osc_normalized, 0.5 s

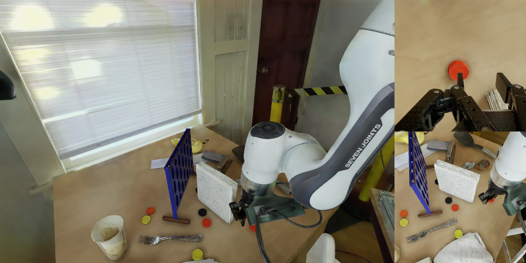R 493 103 59, 7 -7 -100, 80 60 1, 46. Camera 429 522 601, 42 -78 -47, -89 -45 -7

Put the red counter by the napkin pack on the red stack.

[0.334, 0.186, 0.054, -0.077, -0.038, -0.330, -0.04]
